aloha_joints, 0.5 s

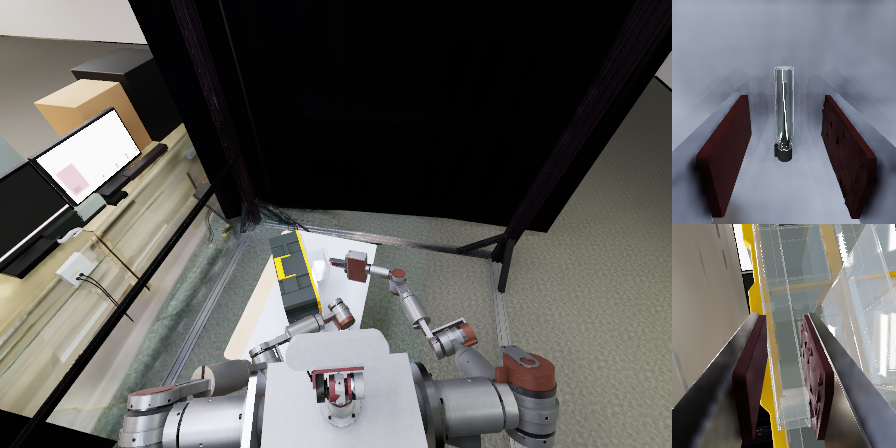R joints 137 -90 -109 -33 105 57 -4, 654 -2 286, 37 92 -9, -14 -4 -99, 15. L joints -114 -115 153 -45 -9 71 11, 454 -31 19, 9 -9 -99, -96 -27 -6, 34. Camera -121 0 1387, 67 -2 -74, -6 -100 -3
[-1.993, -2.000, 2.671, -0.789, -0.165, 1.233, 0.194, 0.40, 2.389, -1.577, -1.907, -0.570, 1.836, 0.993, -0.068, 0.18]

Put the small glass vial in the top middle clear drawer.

[-2.002, -2.001, 2.688, -0.761, -0.183, 1.208, 0.185, 0.36, 2.389, -1.577, -1.907, -0.570, 1.836, 0.993, -0.068, 0.12]
